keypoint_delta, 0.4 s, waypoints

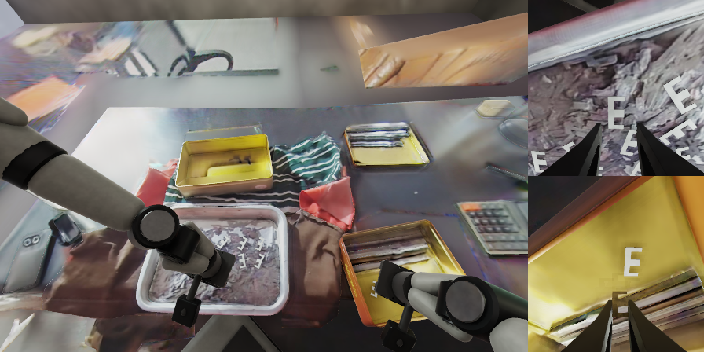R 270 539 82, 12 96 25, -90 0 43, 12. L -132 551 108, 0 100 -1, -95 0 30, 29. Base. Camera 590, -2 81 58, 100 3 0

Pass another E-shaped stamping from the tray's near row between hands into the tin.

R502504501489501501511501490 L500503499498500503506499500 B500500500
